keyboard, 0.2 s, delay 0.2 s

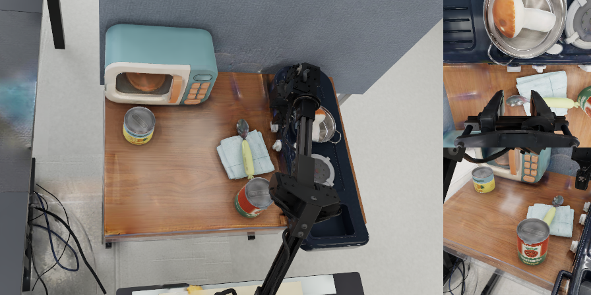R 320 785 462, 0 100 1, 9 1 -100, 40. Camera 892, 22 89 41, 97 -24 0

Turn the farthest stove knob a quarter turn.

esc
